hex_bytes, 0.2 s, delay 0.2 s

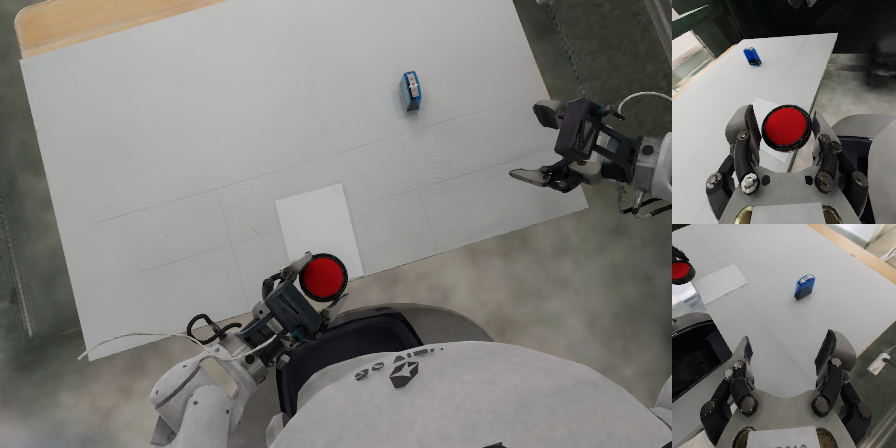R 259 835 251, -82 47 31, 35 0 94, 90. L -13 874 69, 68 24 69, 66 20 -72, 71. Camera 951, 0 99 16, 100 0 0

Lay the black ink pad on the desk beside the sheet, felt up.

80080080080080080049582B8038C17C880080B8EE
